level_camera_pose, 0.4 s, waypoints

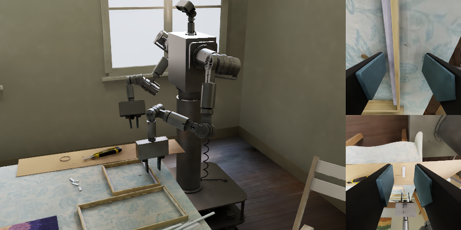R -228 773 1929, 14 86 -49, 96 0 27, 30. L -97 836 1530, 1 100 0, 93 -1 37, 52. Base. Camera 864, 0 34 94, 100 0 0
R443693732514586451596500527030 L476709633501600500593499537052 B500500500

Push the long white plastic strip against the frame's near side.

L470689633502600500593498537051
